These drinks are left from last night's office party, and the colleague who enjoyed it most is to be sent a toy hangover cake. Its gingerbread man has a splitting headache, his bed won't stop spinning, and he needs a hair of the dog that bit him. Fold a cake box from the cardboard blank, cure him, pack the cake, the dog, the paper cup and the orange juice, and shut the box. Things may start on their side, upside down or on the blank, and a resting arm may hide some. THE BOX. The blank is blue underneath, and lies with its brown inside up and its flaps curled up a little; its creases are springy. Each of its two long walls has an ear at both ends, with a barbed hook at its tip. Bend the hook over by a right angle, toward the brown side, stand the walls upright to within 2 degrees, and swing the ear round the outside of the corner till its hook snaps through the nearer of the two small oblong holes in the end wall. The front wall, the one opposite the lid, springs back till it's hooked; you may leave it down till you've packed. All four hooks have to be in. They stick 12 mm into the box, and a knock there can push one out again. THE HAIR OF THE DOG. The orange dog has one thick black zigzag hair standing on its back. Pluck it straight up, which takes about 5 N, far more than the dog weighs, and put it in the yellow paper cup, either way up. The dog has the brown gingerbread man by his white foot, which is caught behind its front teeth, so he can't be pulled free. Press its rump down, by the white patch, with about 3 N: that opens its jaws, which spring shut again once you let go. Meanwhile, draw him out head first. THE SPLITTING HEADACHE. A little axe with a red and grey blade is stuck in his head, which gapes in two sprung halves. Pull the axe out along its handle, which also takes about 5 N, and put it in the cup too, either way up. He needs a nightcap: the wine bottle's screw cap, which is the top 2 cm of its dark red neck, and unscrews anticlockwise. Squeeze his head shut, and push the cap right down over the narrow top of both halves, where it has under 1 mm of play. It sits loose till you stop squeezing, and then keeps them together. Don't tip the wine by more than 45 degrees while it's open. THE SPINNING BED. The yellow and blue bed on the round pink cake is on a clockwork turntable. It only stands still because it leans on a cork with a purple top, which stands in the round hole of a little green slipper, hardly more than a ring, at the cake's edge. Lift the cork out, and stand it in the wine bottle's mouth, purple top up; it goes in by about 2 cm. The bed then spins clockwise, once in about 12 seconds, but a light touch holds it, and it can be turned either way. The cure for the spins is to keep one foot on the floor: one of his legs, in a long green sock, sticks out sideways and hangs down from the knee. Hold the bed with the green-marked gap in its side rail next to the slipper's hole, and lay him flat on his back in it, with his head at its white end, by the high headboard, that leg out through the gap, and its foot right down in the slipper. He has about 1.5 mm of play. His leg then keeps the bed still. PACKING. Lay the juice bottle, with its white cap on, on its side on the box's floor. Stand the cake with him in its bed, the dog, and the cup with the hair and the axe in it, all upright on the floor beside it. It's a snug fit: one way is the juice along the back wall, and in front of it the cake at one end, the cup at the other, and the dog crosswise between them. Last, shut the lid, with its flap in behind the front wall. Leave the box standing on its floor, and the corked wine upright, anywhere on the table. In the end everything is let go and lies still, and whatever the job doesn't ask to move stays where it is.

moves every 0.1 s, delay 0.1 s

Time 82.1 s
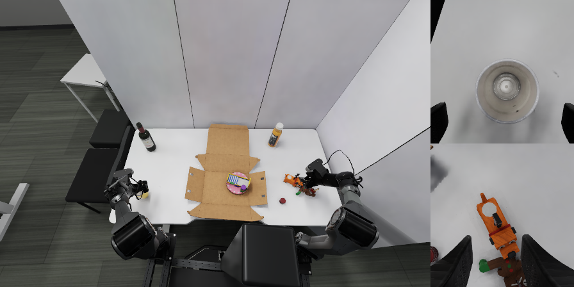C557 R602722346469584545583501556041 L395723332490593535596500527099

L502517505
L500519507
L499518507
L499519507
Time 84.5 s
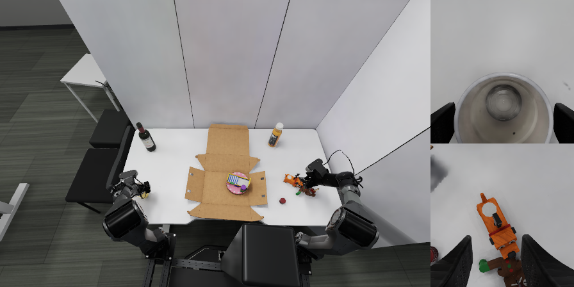C557 R602722346469584545583501556041 L395736337491593536596499527082

L500502499499499500492
L500502499500499500492
L501502499500500499492
L501502499500500500492
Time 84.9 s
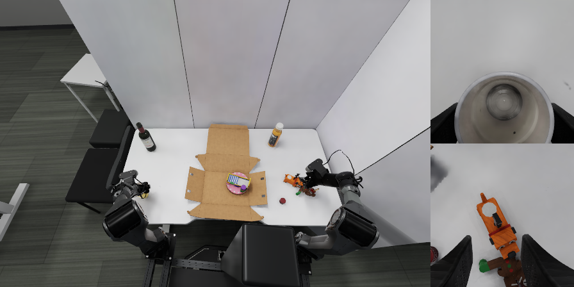C557 R602722346469584545583501556041 L395736337490593536596499528072

L500502499499500500495
L500502499499500499495
L500502499499500500506
hold
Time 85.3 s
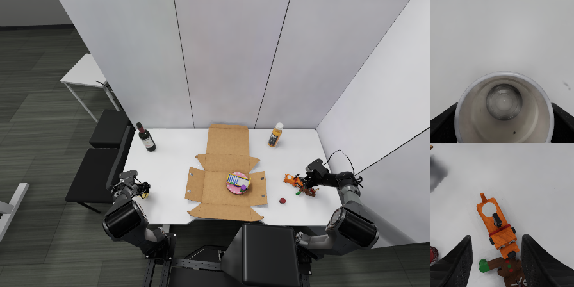C557 R602722346469584545583501556041 L395736337491593536596499528071

L500502499
hold
hold
L502479500
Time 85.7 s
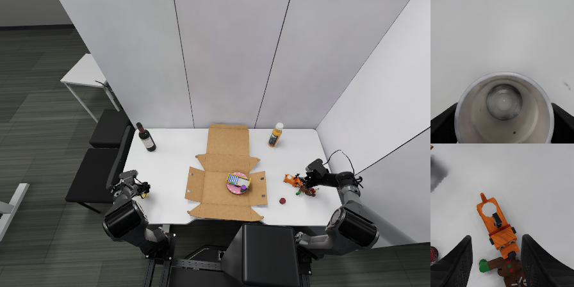C557 R602722346469584545583501556041 L395736337490593536596499528071

L503457500500501499500
L517446504500507499500
L531447507500514499500
L541466510500518499500
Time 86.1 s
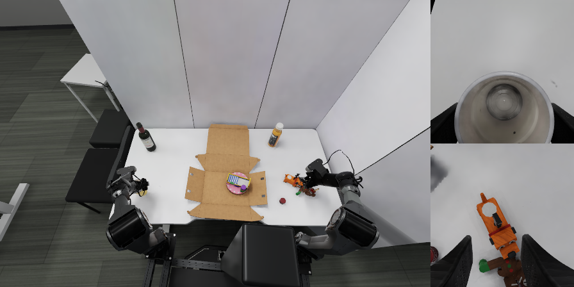C557 R602722346469584545583501556041 L397725338492593536597499523071

L544480511500519500500
L535490509501515500500
L535493509501515500500
L537494510501517500500
